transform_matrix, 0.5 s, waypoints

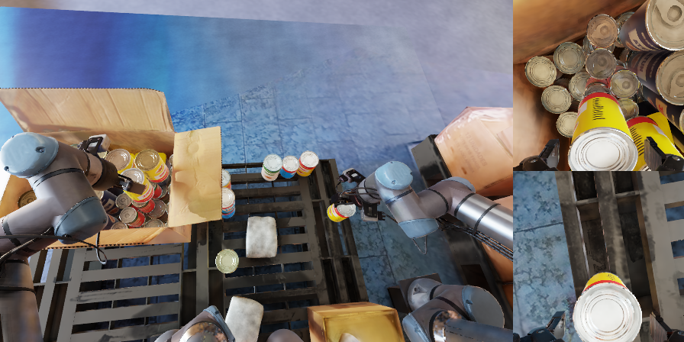R 368 -216 260, 0 -1 -100, 26 96 -1, 87. L 500 495 429, 19 -12 -98, 52 85 0, 87. Camera 208 215 1102, 38 -13 -92, -17 -98 7
right matrix: -0.965 0.262 0.004 0.368 0.262 0.965 -0.009 -0.216 -0.006 -0.008 -1.000 0.260; gripper: 0.087
left matrix: -0.832 0.522 0.188 0.500 0.508 0.853 -0.118 0.495 -0.222 -0.002 -0.975 0.429; gripper: 0.087

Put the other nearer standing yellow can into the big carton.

right matrix: -0.965 0.262 0.002 0.367 0.262 0.965 -0.009 -0.215 -0.005 -0.008 -1.000 0.224
left matrix: -0.832 0.521 0.190 0.499 0.508 0.853 -0.117 0.495 -0.223 -0.001 -0.975 0.496; gripper: 0.088
